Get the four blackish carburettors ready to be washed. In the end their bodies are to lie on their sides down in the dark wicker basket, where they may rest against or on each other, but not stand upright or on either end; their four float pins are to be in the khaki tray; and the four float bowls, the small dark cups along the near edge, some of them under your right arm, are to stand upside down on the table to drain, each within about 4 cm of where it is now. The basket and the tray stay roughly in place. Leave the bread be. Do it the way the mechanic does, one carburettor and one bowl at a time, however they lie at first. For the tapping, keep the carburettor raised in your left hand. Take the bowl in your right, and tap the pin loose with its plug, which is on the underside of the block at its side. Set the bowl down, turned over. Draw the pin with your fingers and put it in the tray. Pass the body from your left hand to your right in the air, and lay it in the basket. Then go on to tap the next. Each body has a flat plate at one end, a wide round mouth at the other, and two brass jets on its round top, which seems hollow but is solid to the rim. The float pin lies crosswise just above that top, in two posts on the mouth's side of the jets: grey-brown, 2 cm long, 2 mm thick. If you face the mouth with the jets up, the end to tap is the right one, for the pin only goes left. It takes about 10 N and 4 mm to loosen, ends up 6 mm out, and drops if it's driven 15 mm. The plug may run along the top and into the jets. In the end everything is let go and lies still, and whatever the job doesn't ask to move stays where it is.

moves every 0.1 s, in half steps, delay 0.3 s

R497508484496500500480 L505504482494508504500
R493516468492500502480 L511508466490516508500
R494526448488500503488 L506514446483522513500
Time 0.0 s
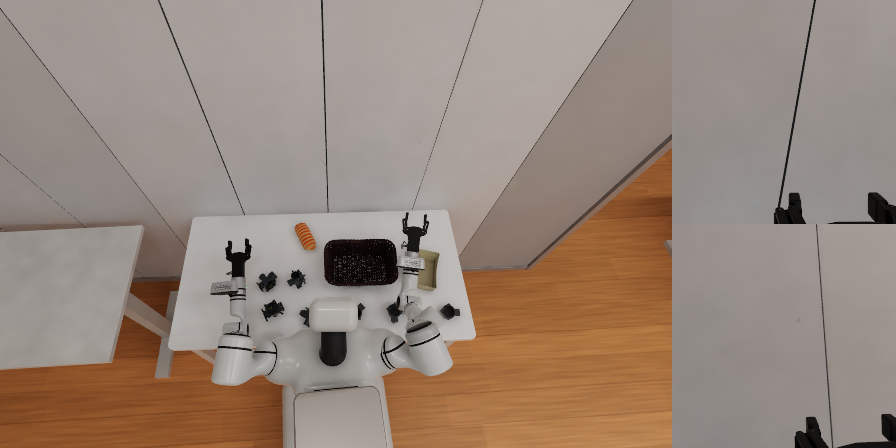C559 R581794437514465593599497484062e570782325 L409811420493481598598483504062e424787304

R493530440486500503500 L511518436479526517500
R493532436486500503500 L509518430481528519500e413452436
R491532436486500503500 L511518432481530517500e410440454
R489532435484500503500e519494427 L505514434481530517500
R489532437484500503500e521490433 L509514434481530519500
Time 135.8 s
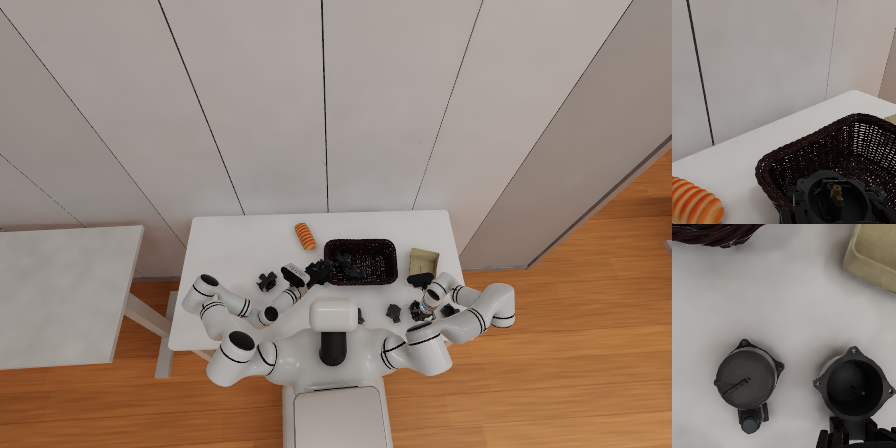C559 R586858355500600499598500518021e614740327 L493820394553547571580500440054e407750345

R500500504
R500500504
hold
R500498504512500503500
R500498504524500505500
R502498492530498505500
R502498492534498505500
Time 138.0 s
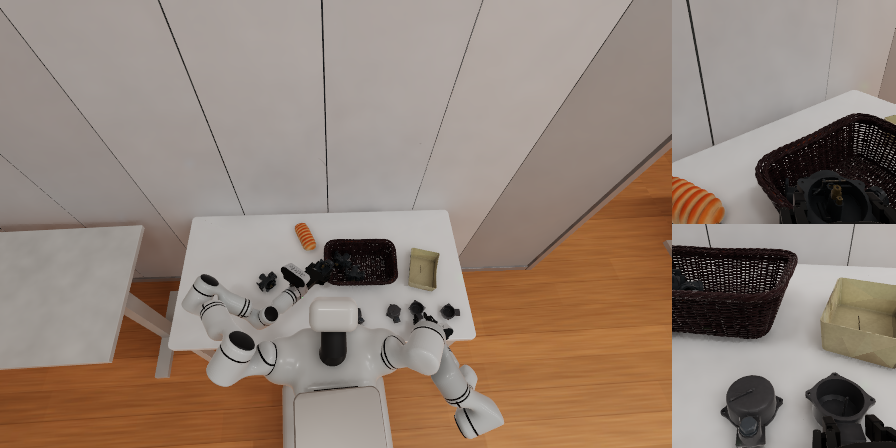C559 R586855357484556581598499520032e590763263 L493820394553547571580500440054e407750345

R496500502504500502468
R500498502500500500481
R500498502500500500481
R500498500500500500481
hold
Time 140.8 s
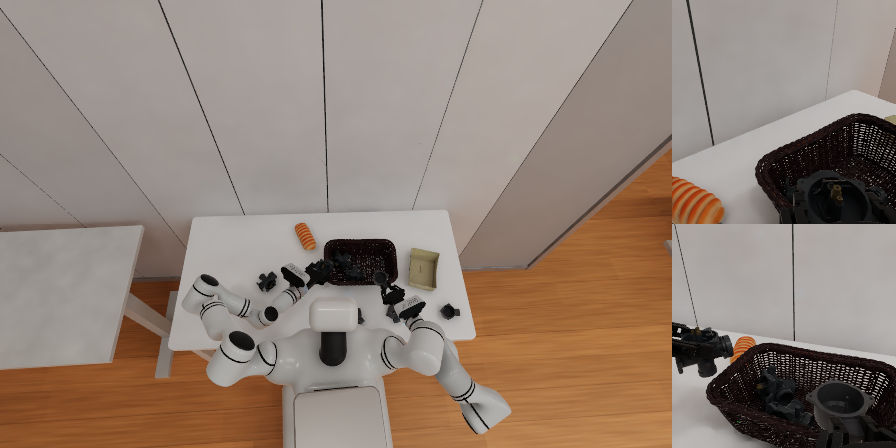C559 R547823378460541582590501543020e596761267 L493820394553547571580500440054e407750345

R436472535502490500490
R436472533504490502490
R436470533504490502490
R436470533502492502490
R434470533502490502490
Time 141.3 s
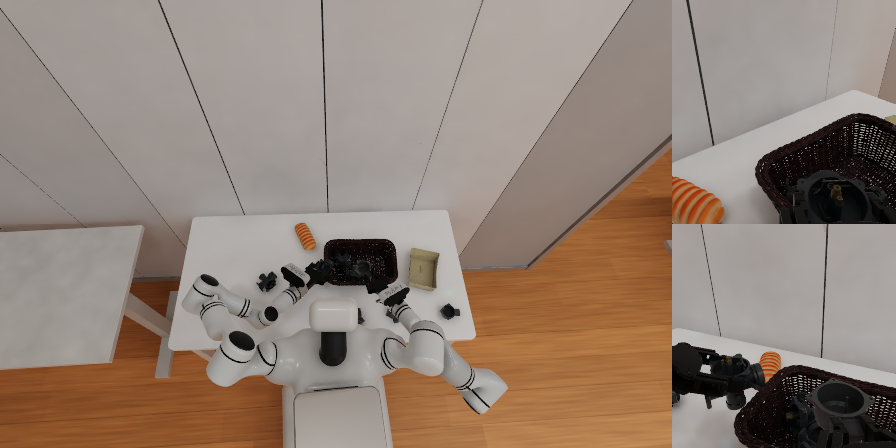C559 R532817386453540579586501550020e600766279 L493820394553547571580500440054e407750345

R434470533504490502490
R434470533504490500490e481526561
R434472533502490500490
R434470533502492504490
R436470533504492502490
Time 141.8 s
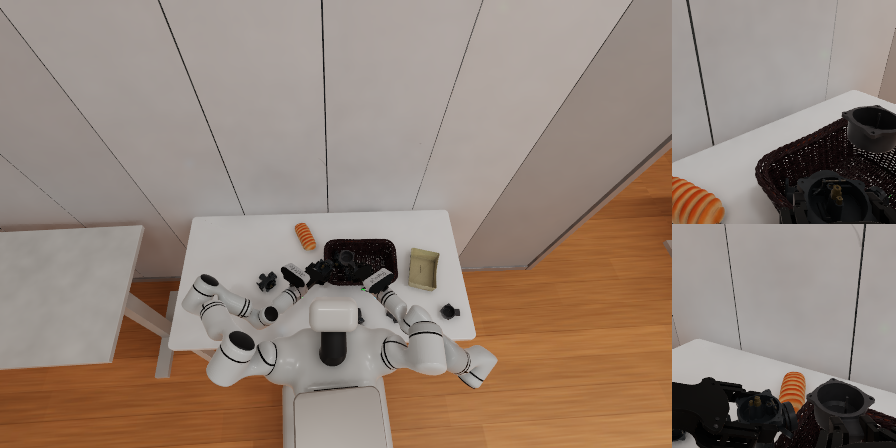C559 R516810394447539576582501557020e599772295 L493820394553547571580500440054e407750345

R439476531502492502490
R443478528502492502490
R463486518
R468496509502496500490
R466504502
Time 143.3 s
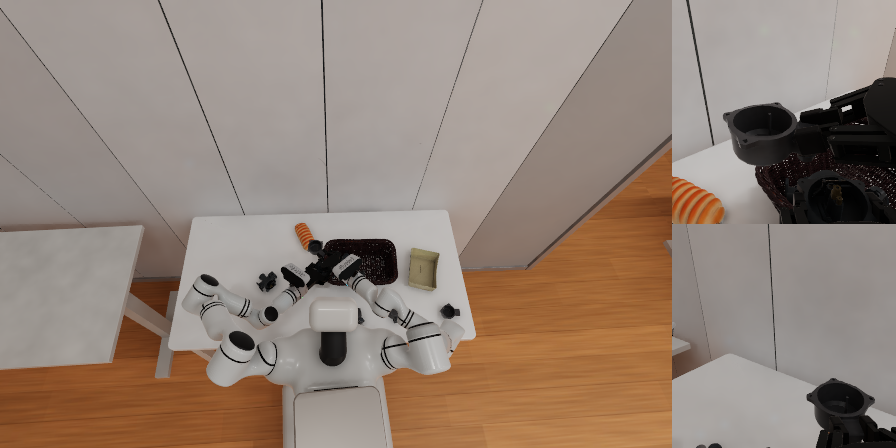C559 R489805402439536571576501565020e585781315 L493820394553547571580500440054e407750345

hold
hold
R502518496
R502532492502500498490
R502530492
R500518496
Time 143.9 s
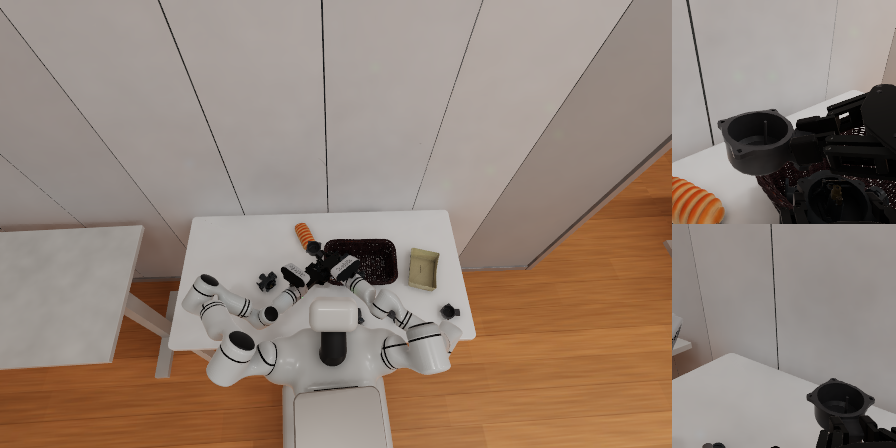C559 R488806401439536571576501565020e583782313 L493820394553547571580500440054e407750345

R508508490
R519504483
R527504481
R529504481 L496500506
R521506489 L490502510
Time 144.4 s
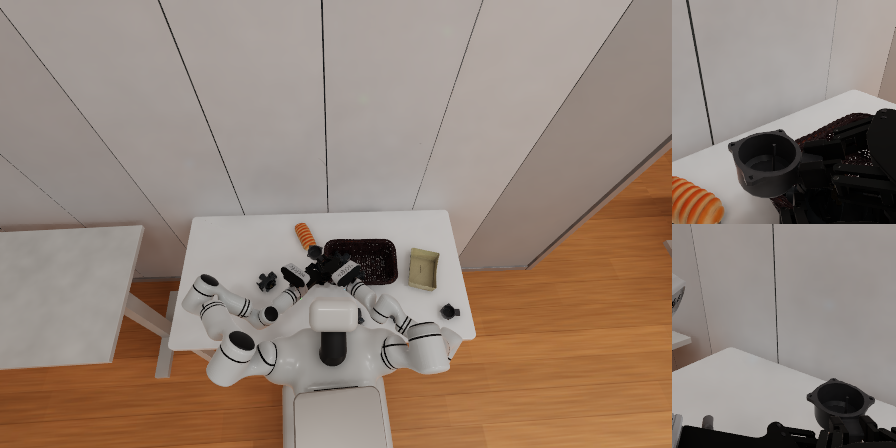C559 R489811399439535571576500565020e583782309 L493821394554547570580500439054e407750345

R508506496 L490500510
R496504504 L485500511
R487502511 L485500513
R483494517 L487500511
R483484519 L494500506
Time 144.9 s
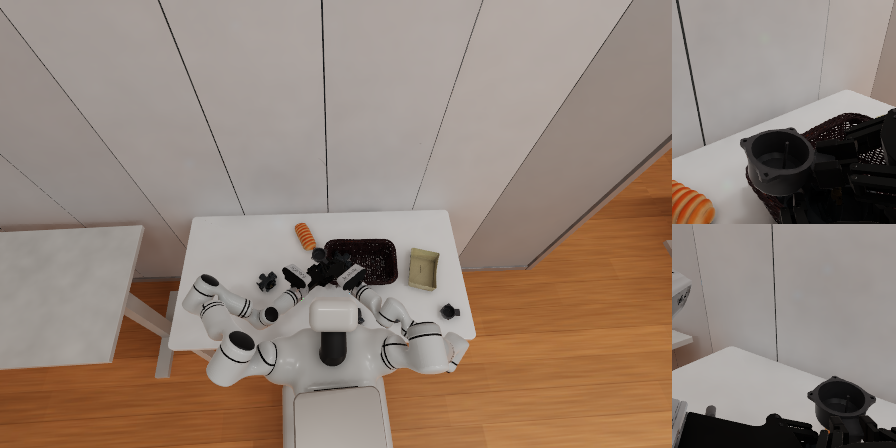C559 R492811396439535571576500565020e586781306 L495820393555547569579499438054e407750345

R485470517
R487456515 L506502494
R492468510 L506502494
R496488504 L504500496
L504500496
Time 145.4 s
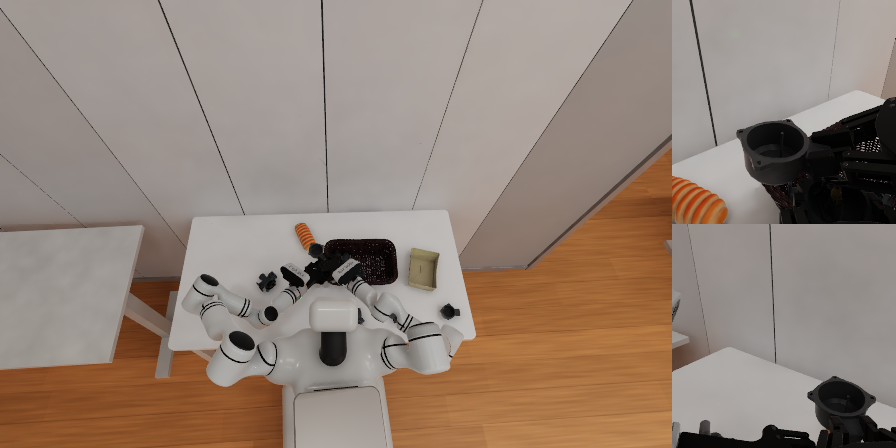C559 R489808400440537571576500565020e584782311 L492820395553547571580501440054e407750345

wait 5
R513488487494508508490
R525476471487514515490
R534470461483518523490
R540472458481520525490
R548488462481520525490
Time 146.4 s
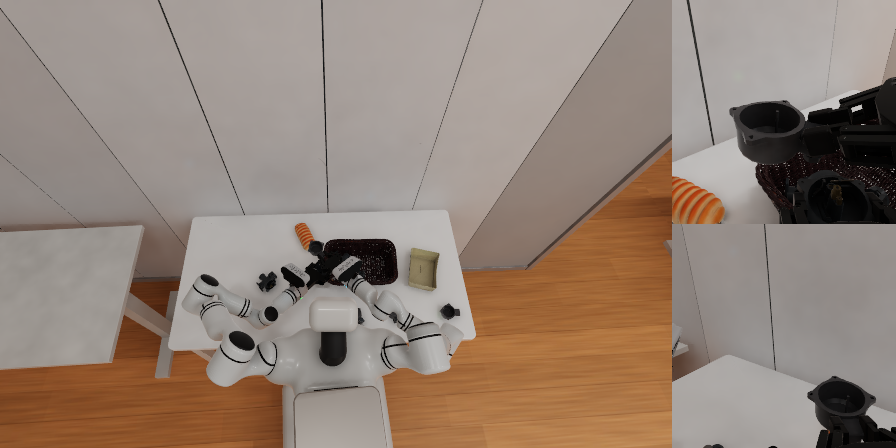C559 R490803399441536572578505562020e584781310 L493821394553547571580500440054e407750345

R556504466483522527490
R561520469483522527490
R563522471483520527490
R563524471483520527490
R565524473483522527490
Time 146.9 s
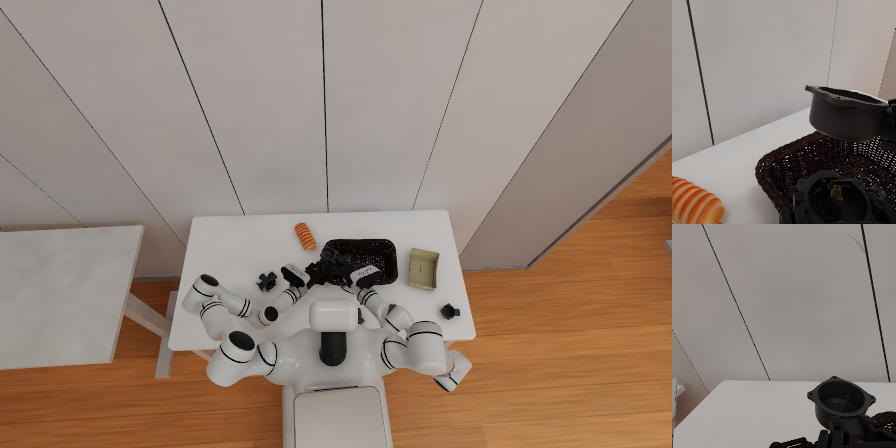C559 R502800390446534577583533545020e585780291 L493820394553547571580500440054e407750345

R565528471483522527490
R565528471483520527490
R565528471481520527490
R565526471481522525490
R563526471483522525490
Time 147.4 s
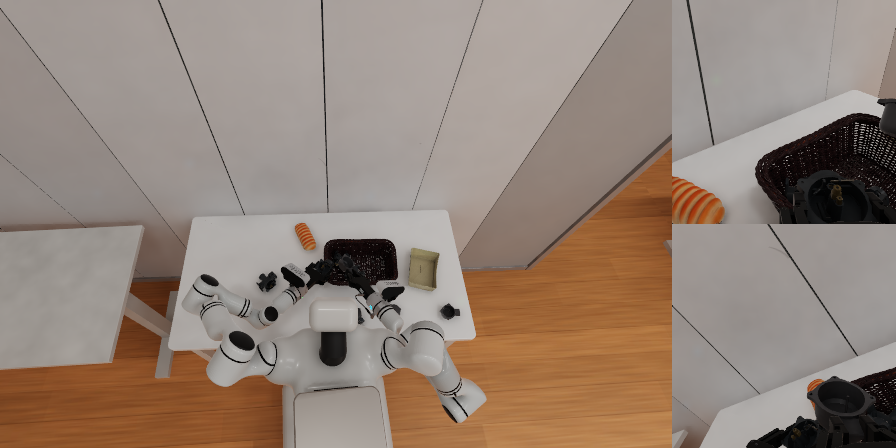C559 R517806383451533581577560523020e587772271 L493820394553547571580500440054e407750345

R563526471483520525490
R563528471483520525490
R563526471483520525490
R563528469483522527490
R561526471485522527490
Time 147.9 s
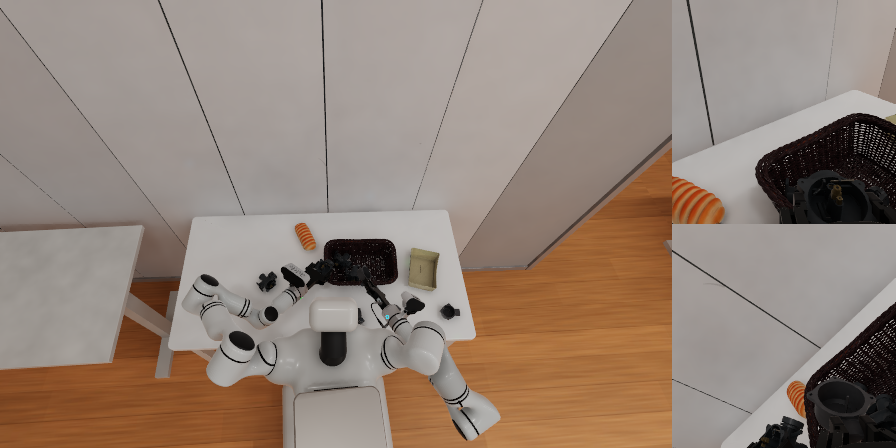C559 R533812376458535584561579498020e590762262 L493820394553547571580500440054e407750345

R561530471487522527490
R561530471487520527490
R561530471487520527490
R559528471489520528490
R557528472491520528490
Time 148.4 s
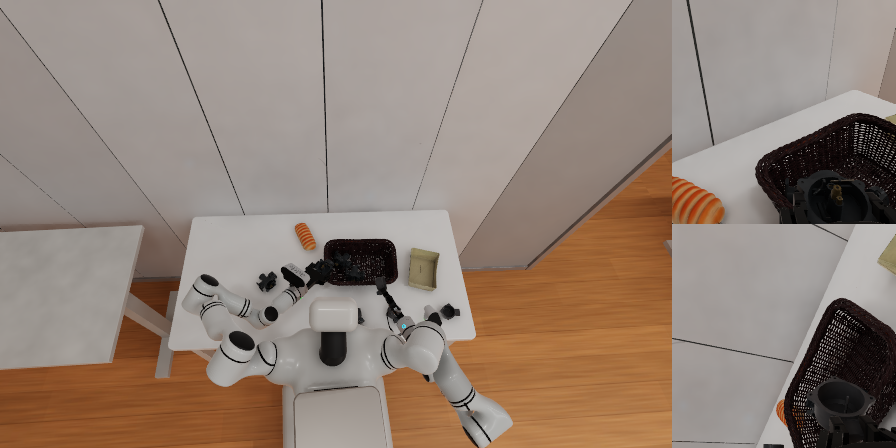C559 R548819368465536586535590476020e593755259 L493820394553547571580500440054e407750345

R559528473491520528490
R559526473491520530490
R559528473491520528490
R559528475493520528490
R559526475493520530490e517504523
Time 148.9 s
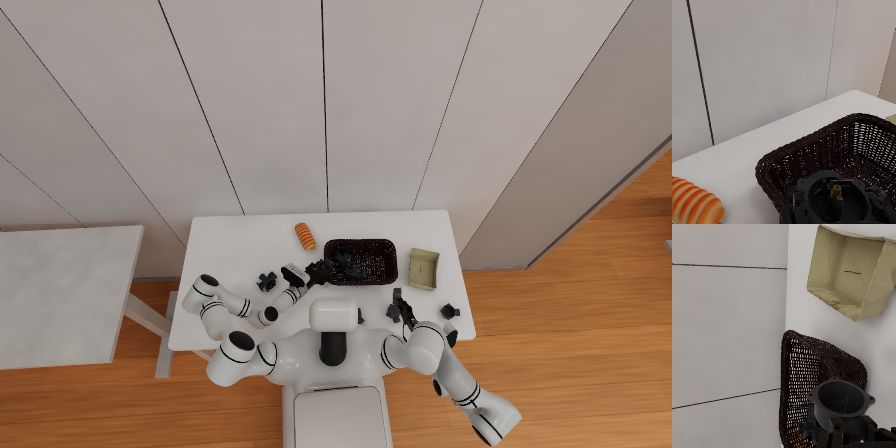C559 R563826361472537589503593463020e598751260 L493820394553547571580500440054e407750345

R559526475493520528490e515506523
R561526475495520528490
R553524476495518526490
R545520480495516522490
R524508491490526554490
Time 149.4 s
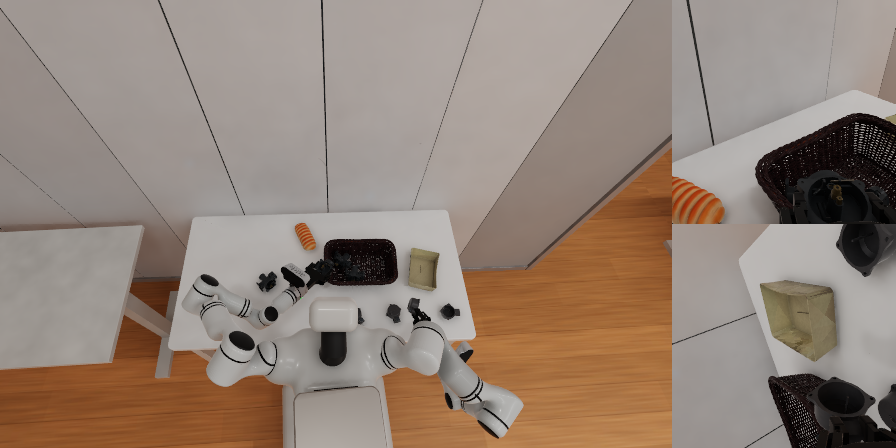C559 R579833354478537591469585458020e602752265 L493820394553547571580500440054e407750345

R508502498484536585490
R500498502484536591490
R504498502482536591490
R504516502489526558490
R502534502497516526490
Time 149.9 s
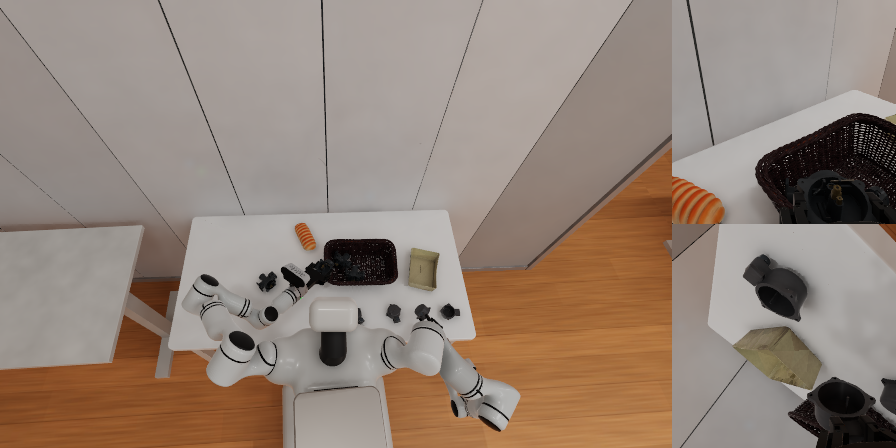C559 R585837351482537591421549465020e603755268 L493820394553547571580500440054e407750345

R500552500497516524490
R500554500497516524490
R498534502499508512490
R498528496496504506490
R504530490492504506490
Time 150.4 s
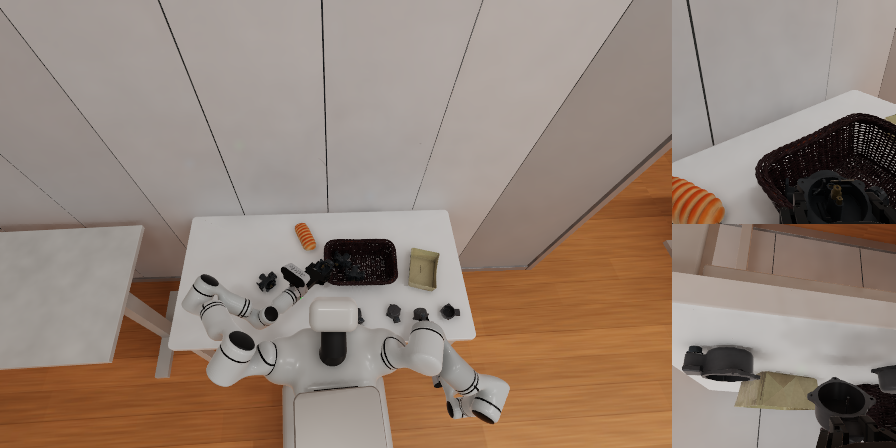C559 R586845350485537592402506482020e601761272 L493820394553547571580500440054e407750345

R502526490494504504490
R503528486490502500490
R503532482486500497490
R505528482488500497490
R505526480488500497490
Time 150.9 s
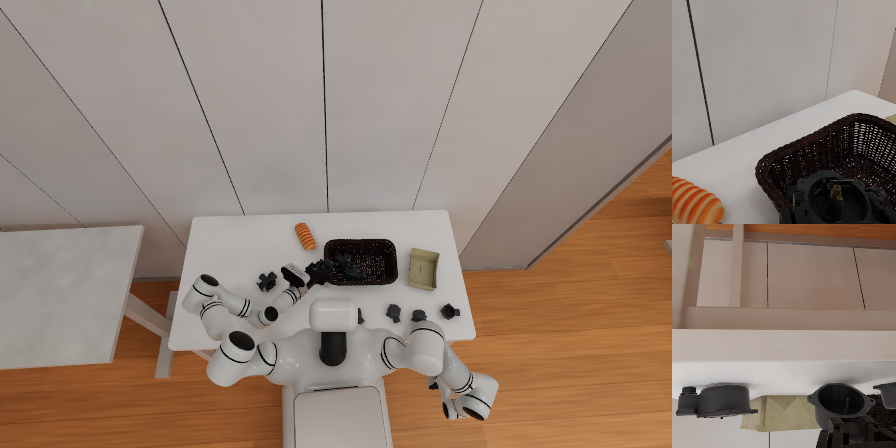C559 R586851350487538591401499486020e597766274 L493820394553547571580500440054e407750345

R503520484492500498490
R503518486492500498490
R503522484488500497490
R505524484486502499490
R505520486490502500490
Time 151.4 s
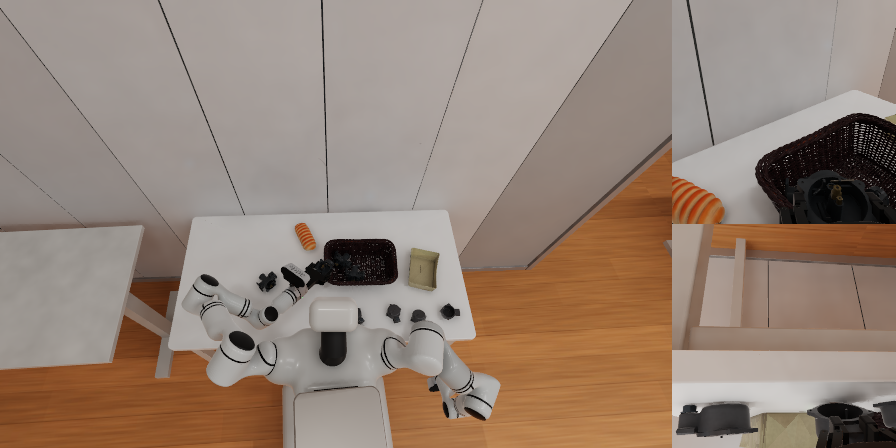C559 R586855348487544589401500486020e598765274 L493820394553547571580500440054e407750345

R505512488494500498490
R504510490
R504508492
R502508492
R502508492
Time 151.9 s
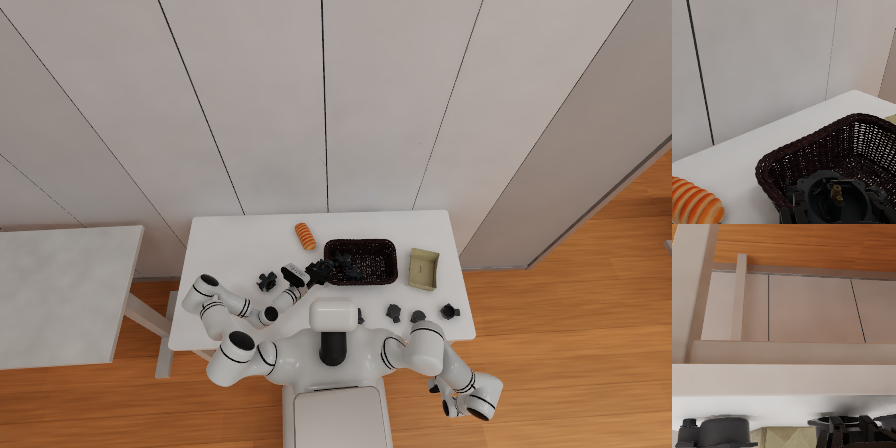C559 R586857347487548587401500486020e599764274 L493820394553547571580500440054e407750345

R502506492
R502504496
R502502496
hold
hold
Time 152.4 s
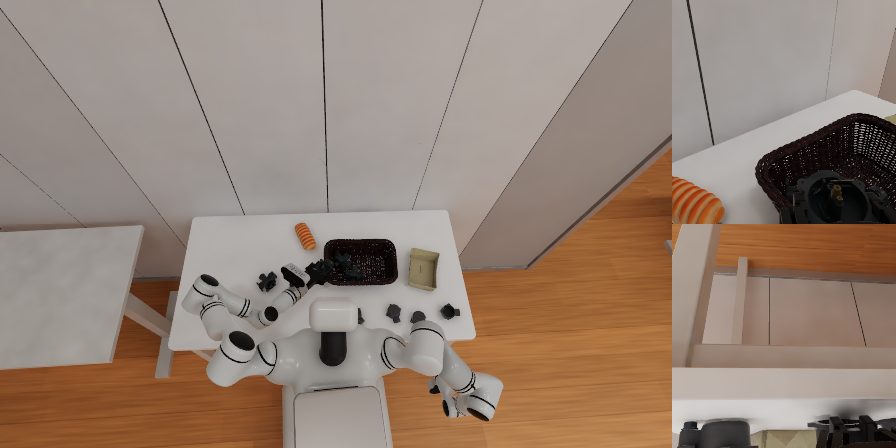C559 R586858346488549586401500486020e599764274 L493820394553547571580500440054e407750345

hold
hold
R500500500500500500519
R500500500500500500519
R500498502502500500515
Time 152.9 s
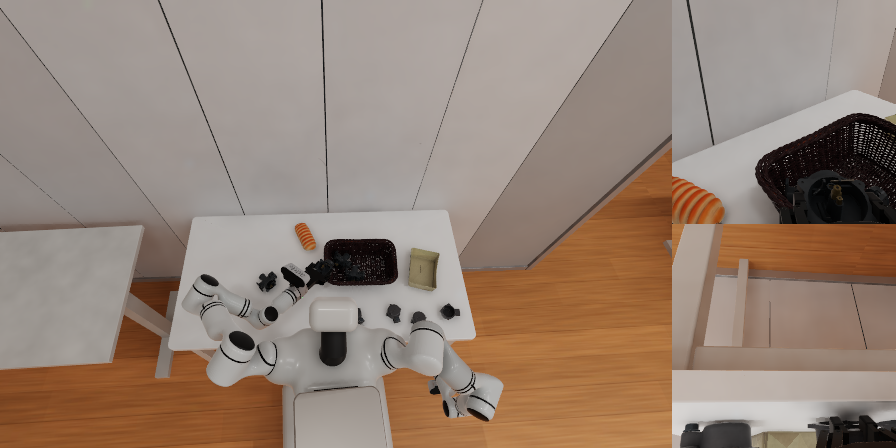C559 R587859346488550586401500486020e599764274 L493820394553547571580500440054e407750345

R500496504
R498496504
R498496504
R498498504
R498484492500492492500
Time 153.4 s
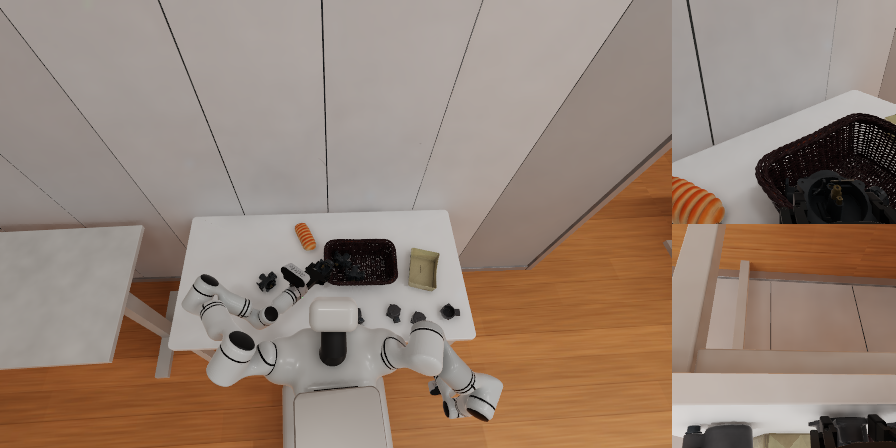C559 R587859345488550586401500486037e599763273 L493820394553547571580500440054e407750345

R501468482501484482500
R509456476499480476500
R507448482501478474500
R505442488501478474500
R502442490501478472500
R492448502503476472500
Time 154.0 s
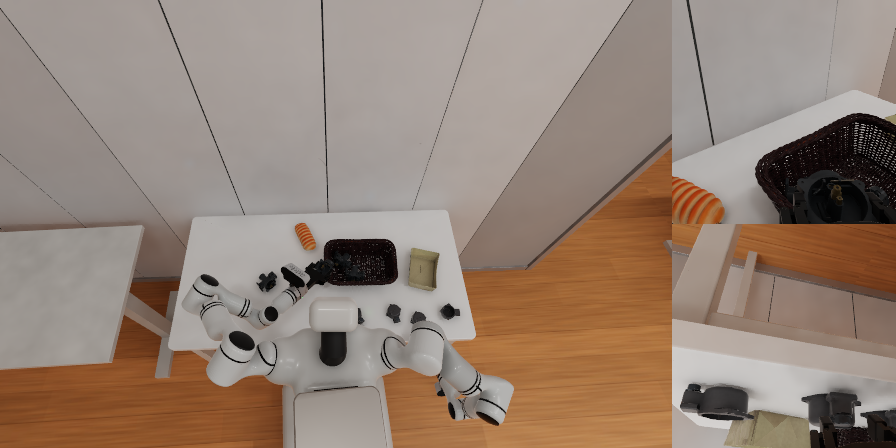C559 R586851343484551585405514474037e603756271 L493820394553547571580500440054e407750345

R482456507501476474500
R473462513501478478500
R473470513501482480500
R484486507512466452500
R498496500521450425500
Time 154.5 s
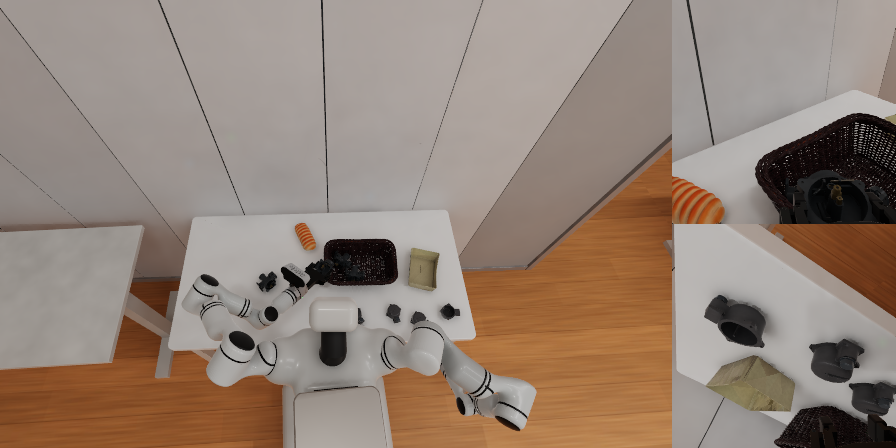C559 R583838344479553582420538455037e608742268 L493820394553547571580500440054e407750345

R504504494522446417500
R502504494522446417500
R488500503518464447474
R473496513513482479474
R463492520517482483484
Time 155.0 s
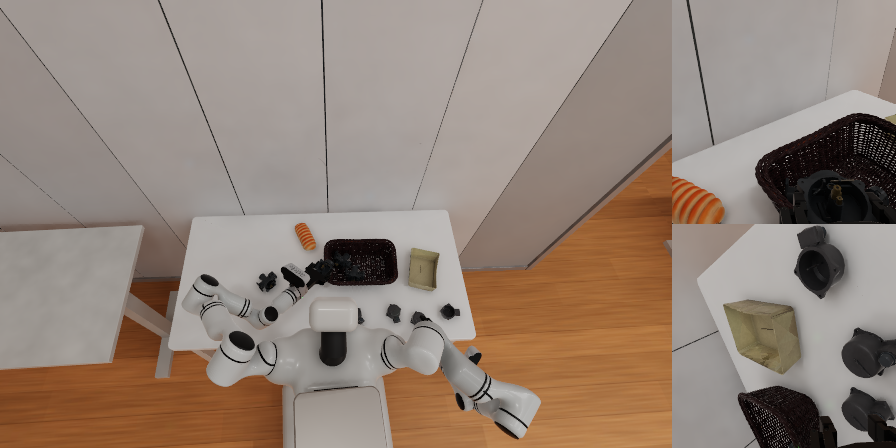C559 R580835346477553581479579442037e606740264 L493820394553547571580500440054e407750345

R455488528521480481500
R451486532523480479500 L500500502506502506490
R451486532523478479500 L500500504511504513490
R451486532521478479500e494530510 L500498504515506515490
R450486534521480477500 L500498506517506519490
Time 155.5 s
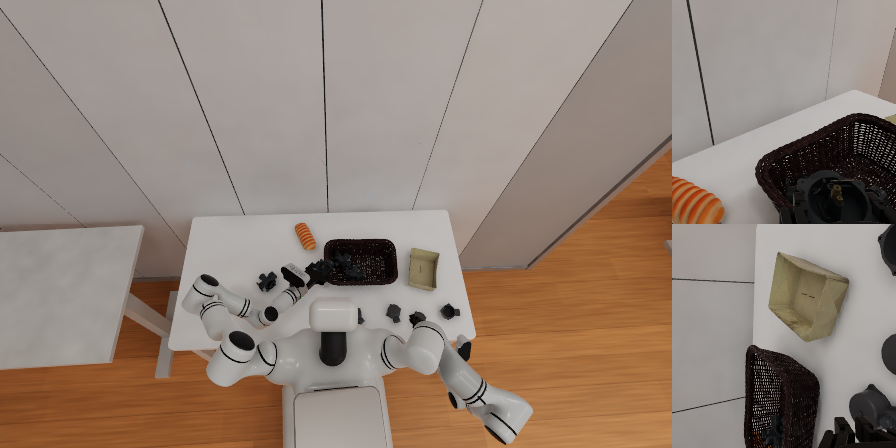C559 R571832350472546584514589456012e602745261 L493820394553547571580501440054e408750345

R446486534521480479500 L500498508519506521490
R446486534521480477500 L502498506519508519490
R446486534519480475500 L500498506521508521490
R444484534519480477500 L500496508521506521490
R444482536519480477500 L502498508519506521490
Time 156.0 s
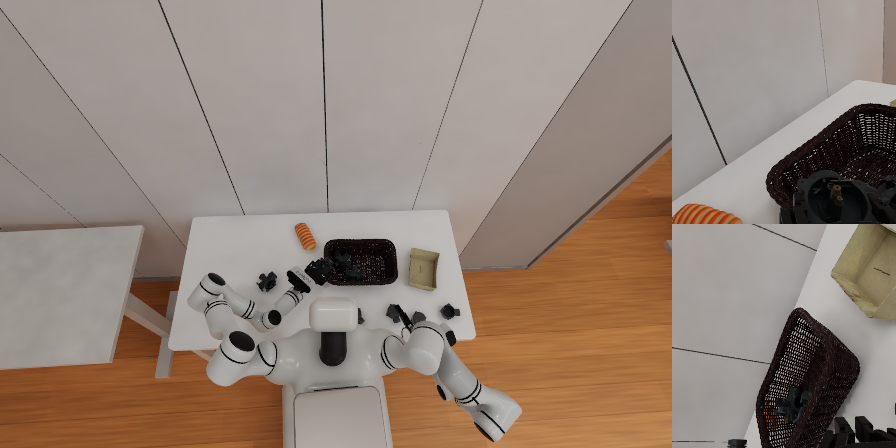C559 R558829359463536586540589480012e599753262 L492820395550544575574523437054e411751347

R444484536517480475500 L500498508519508521490
R444484536515480473500 L500498506519506521490
R444484534513480473500 L500496508519506523490
R444484534513480471500 L502498506519506523490
R444484534511480470500 L498498508519504523490
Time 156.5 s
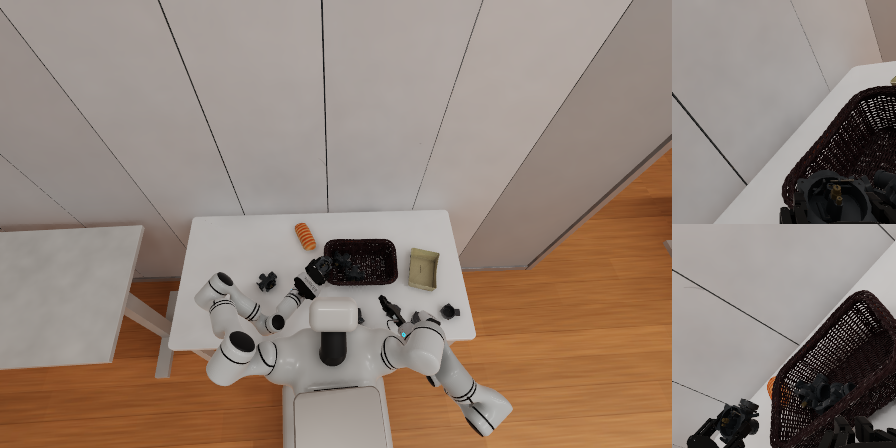C559 R544825367455532584562578504012e597759265 L492820397546540579563549439054e416754348

R446484534509480470500 L500498506517504523490
R446484534509478470500 L500498508517504523490
R446484534509478470500 L500498508515504519490
R446484534507478470500 L500498506513504517490
R447484532505478470500 L500498504508502508490
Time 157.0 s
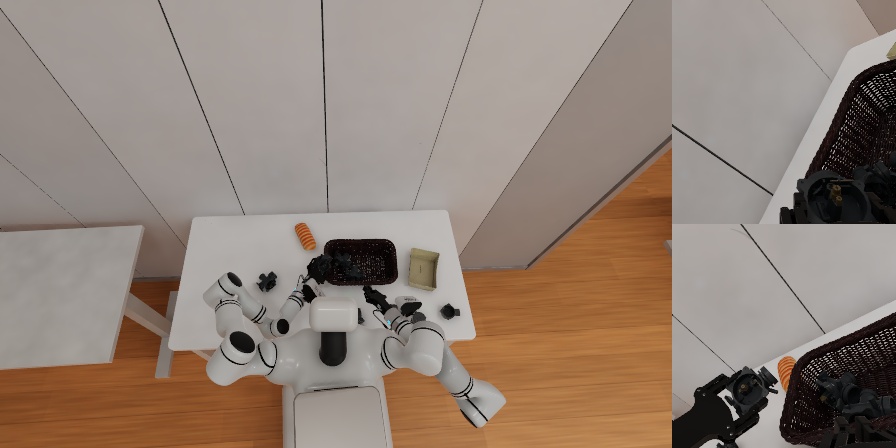C559 R530822375449537578579557524012e596765271 L492819398542536583546571446054e422756349

R447484530505476470500
R449484530505476470500
R449484530505474470500
R449486530505474470500
R453486528505476472500e487504610
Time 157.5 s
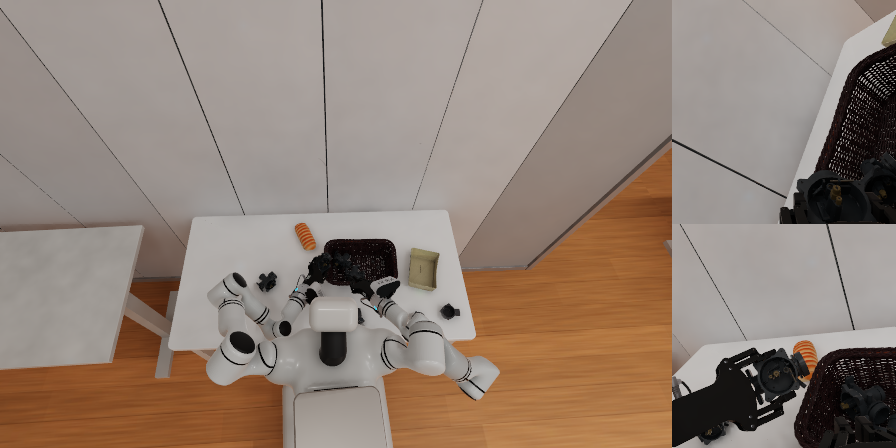C559 R517818383446548569584532543012e599770289 L492819399541533585539578451054e424757350

R469490517503484484500e485504565
R473494515500490490500
R475502515501490486500
R475498517503490488500
R483500513502492492500
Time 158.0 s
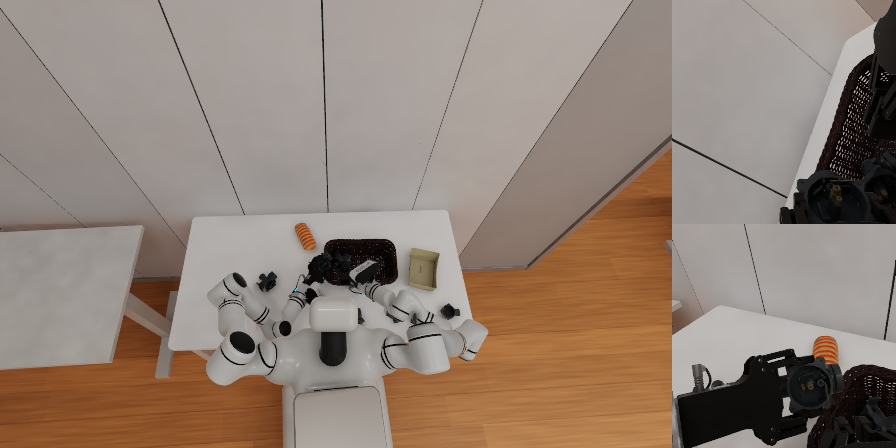C559 R506816389445557561579513560012e598772313 L492819399541533585539578451054e424757350

R489506512500496494500
R491510512
R492510510
R492510510
R492508510
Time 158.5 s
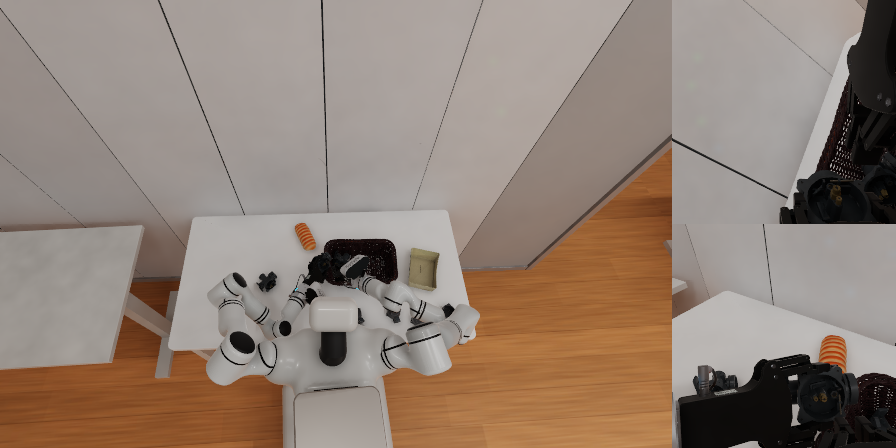C559 R501816393446561558576506565012e595771323 L492819399541533585539578451054e424757350

R492506508500498498500
R496504504
hold
hold
hold
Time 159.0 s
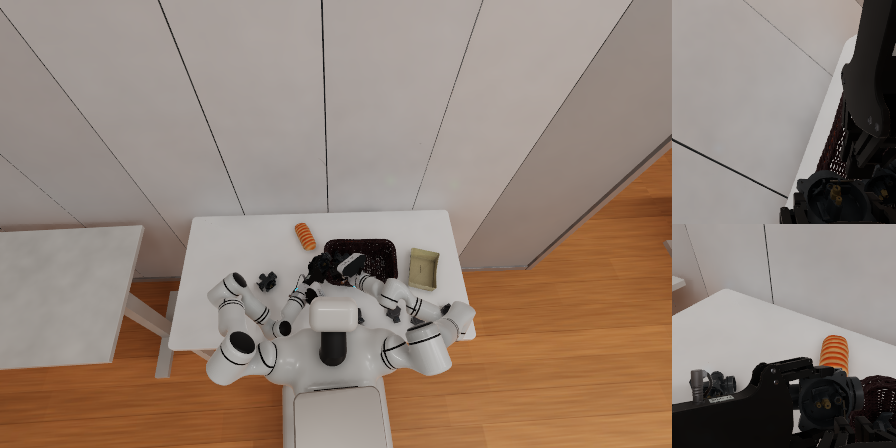C559 R499818395446561558576505565012e593772326 L492819399541533585539578451054e424757350

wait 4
R496506506
R491508512
R492504508
R492504508
R492506510
R492506510500498498500
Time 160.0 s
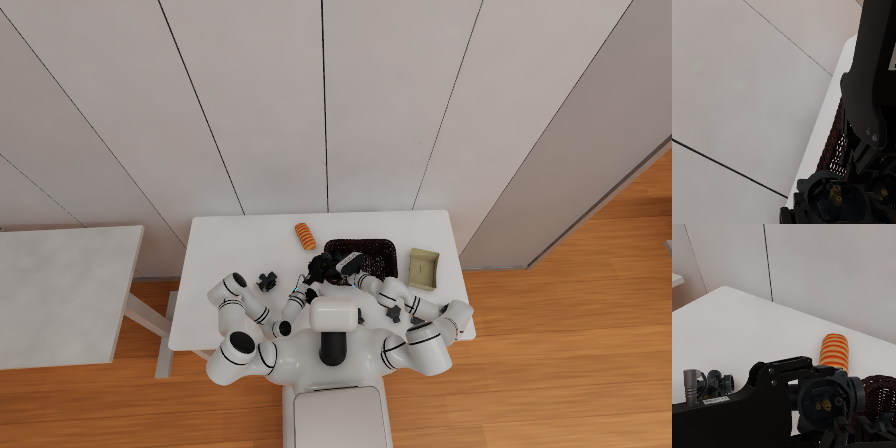C559 R499819396447562557576505565012e592772327 L492819399541533585539578451054e424757350

R494502506
R494502504
R496506504
R496504504500500502489
R498502502500500500489
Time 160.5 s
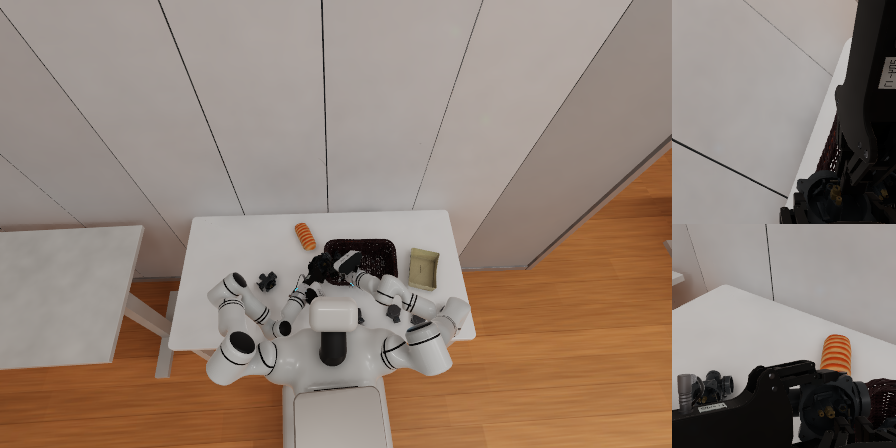C559 R497821398447563557575504566012e590772329 L492819399541533585539578451054e424757350

hold
hold
hold
hold
hold
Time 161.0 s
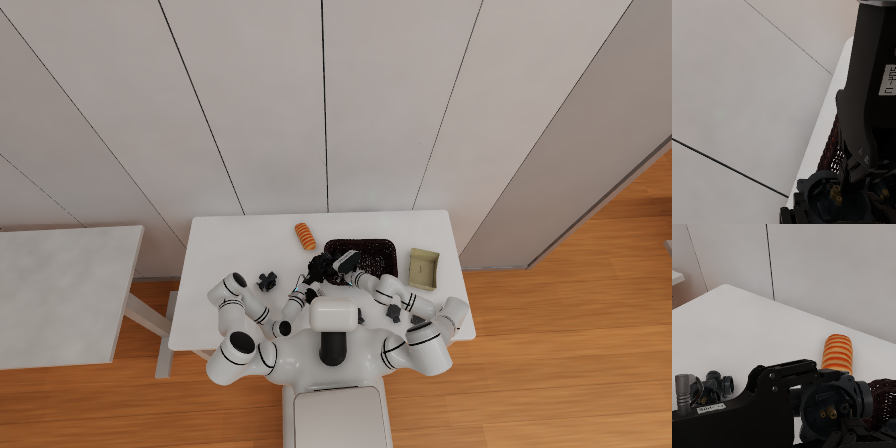C559 R496821398446562557575505566001e589772329 L492819399541533585539578451054e424757350

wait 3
R504504496
R506508492
R517514487498502502500
R525518481
R549520480498508500500 L484490493
R569516485498514500500 L471486483
R544508490498508502500 L481494483
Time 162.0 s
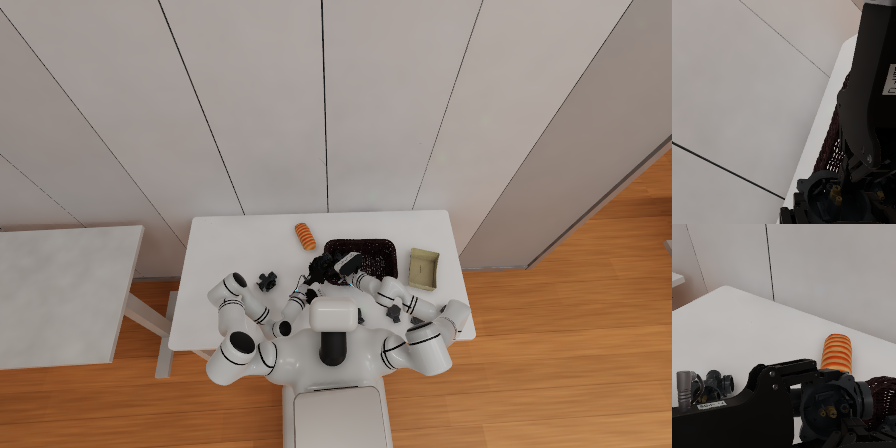C559 R498822397446562557575505566001e591772326 L493819398542534584539578450054e424757350

R546502494500508502500 L485494485500502504490
R560498497500514502500 L481488481500506508490
R570502497498516500500 L479488481500506508490
R566500495498514500500 L482486491501512512490
R570502495498516502500 L488488495501516516490
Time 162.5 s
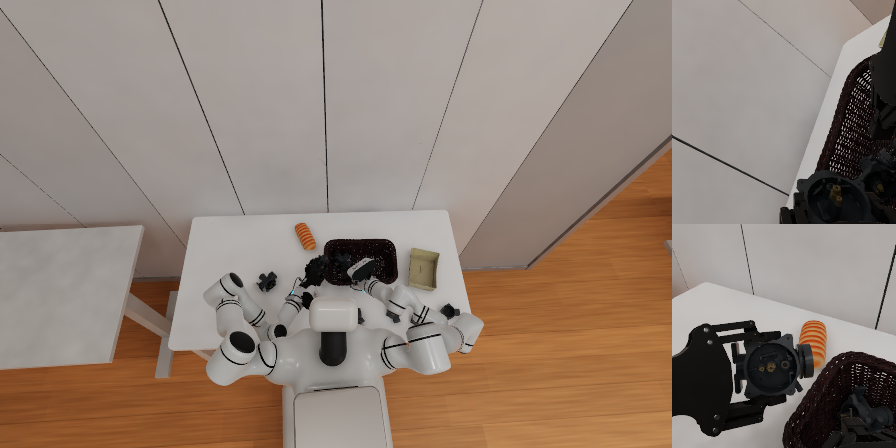C559 R511825394451562561581506559001e598772316 L489816395542534584537578450054e422755350

R568502497496514502500 L488488499503516516490
R568502497496514498500 L490490498503518516490
R570498497496516498500e516484465 L490490500503520518490
R566502493494516498500 L490488502503518516490
R568504493494516498500 L490488502503518516490
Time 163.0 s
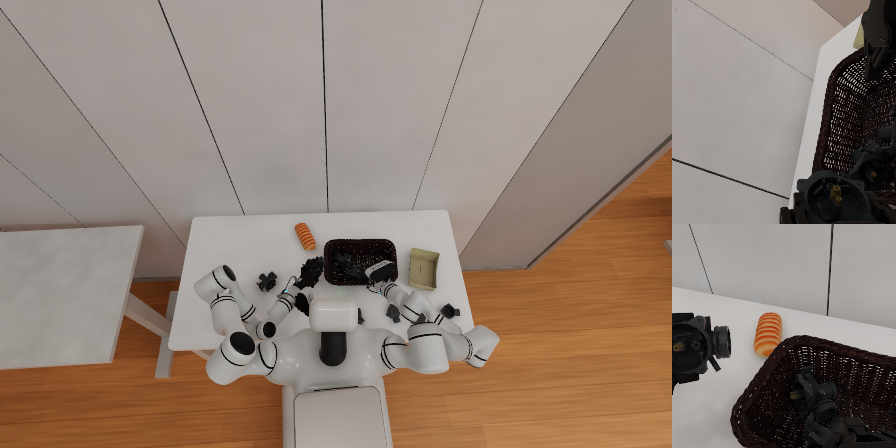C559 R529825394460563566588507547001e604768306 L486813392548538579522582448054e418746352

R570502495492516498500 L490490502505520516490
R568502495492514496500 L490490502505518516490
R566500495492514496500 L488490501505518516490
R570502493490516496500 L490488502505520514490
R566502495490516496500 L488488503505520514490
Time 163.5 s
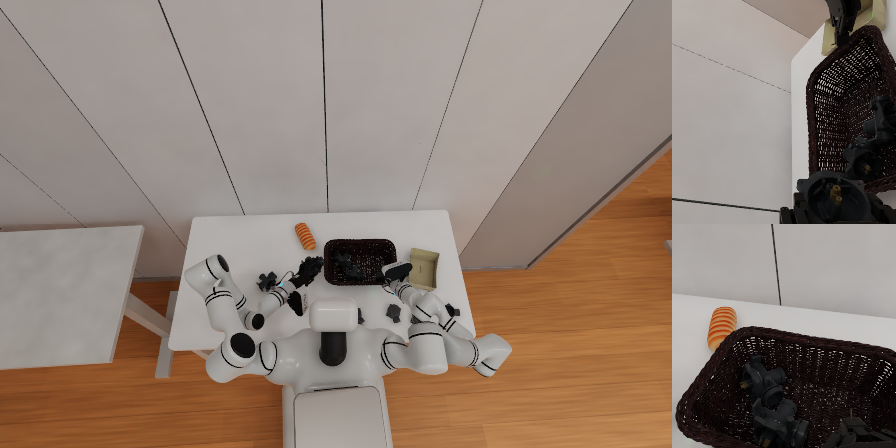C559 R547825394471567568594506534001e608763300 L484810392555542572501586448054e416733354

R566504495490516496500 L488488505505520516490
R570504495490516496500 L488488505507522516490
R564506497490514496500 L488488505507518514490
R564516501490514496500 L484488503509520514490
R564524505492516496500 L484486501509528516490
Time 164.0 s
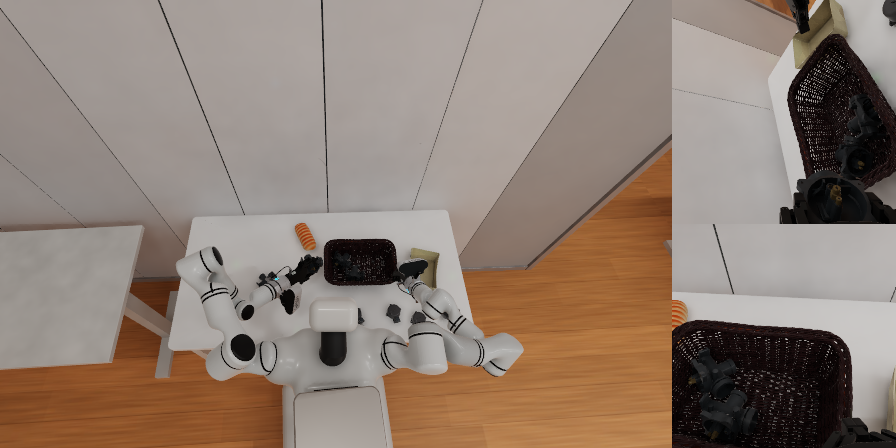C559 R564826393484574566598504520001e612756299 L483808391563547562481586454054e415720354

R542518504496510498500e498504496 L486492507507518512490
R532524505498508500500 L486488509509518512490
R540538508498510500500 L486488501509526514490
R550548508498512498500 L482482507513530517490
R548548510498512500500 L482482507513530517490
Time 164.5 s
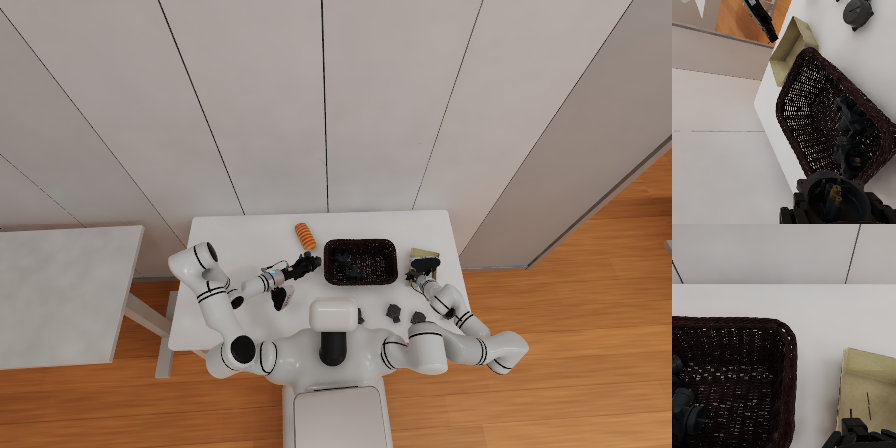C559 R579830394493578562600502509001e614753300 L481805390569551552463586465054e415710352

R542548510498510500500 L482482507515532515490
R535546514500508500500 L482482507515532513490e500482492
R517548515500506500500 L484482507516532511490
R509548514 L484482507516530511490
R498528510 L488490507510516506490
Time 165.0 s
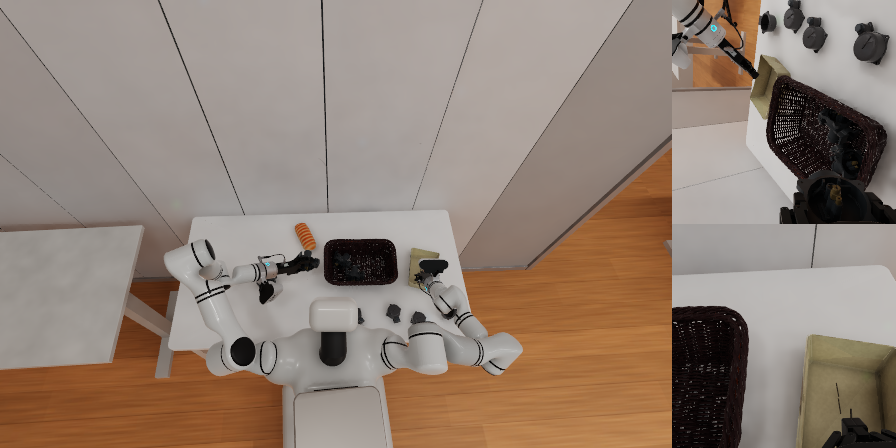C559 R591841397501579562600500499001e612758300 L478801389575555536446583486054e416703350

R498524510 L492490508508514504490
R495530512 L490490504508518504490
R498532510 L492490506510518504490
R498518508 L494494506506512504490
R496514506 L494494506506512502490
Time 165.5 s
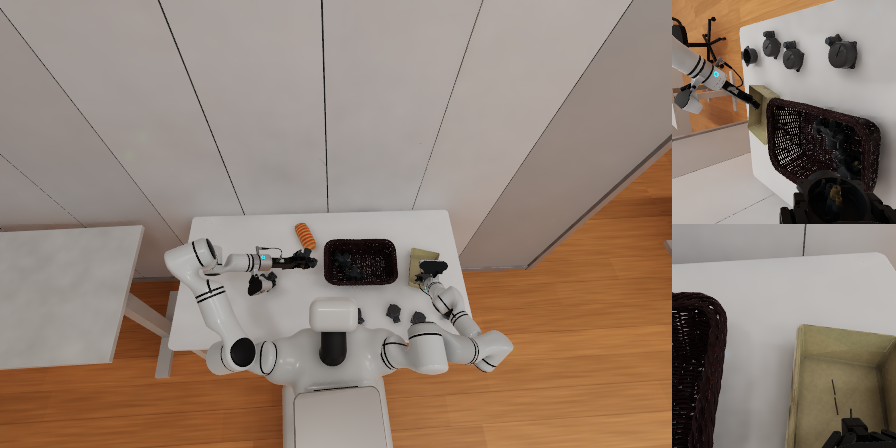C559 R593851399502579561600500497001e608763303 L476798389578557524440580506054e417701350

R496514506 L494494504508514502490
R498516506 L492496504506512502490
R498514506 L492494504506512502490
R496510504 L492496506506508502490
R496504502 L492494506506512502490
